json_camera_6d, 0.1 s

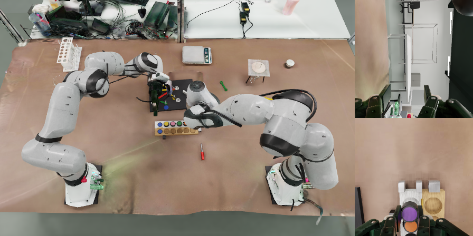R 91 13 1373, 2 43 90, 6 90 -44, 29. L -118 -32 1267, 2 89 -45, 0 -45 -89, 55. Camera 1286, 0 -45 -89
{"right": {"position": [0.091, 0.013, 1.373], "rotation": [0.998, -0.063, 0.003, 0.058, 0.898, -0.436], "gripper": 0.029}, "left": {"position": [-0.118, -0.032, 1.267], "rotation": [1.000, -0.021, 0.009, -0.001, -0.454, -0.891], "gripper": 0.055}}

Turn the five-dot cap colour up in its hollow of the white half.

{"right": {"position": [0.087, 0.019, 1.380], "rotation": [0.999, -0.046, 0.018, 0.049, 0.890, -0.453], "gripper": 0.000}, "left": {"position": [-0.118, -0.032, 1.267], "rotation": [1.000, -0.021, 0.009, -0.001, -0.454, -0.891], "gripper": 0.056}}
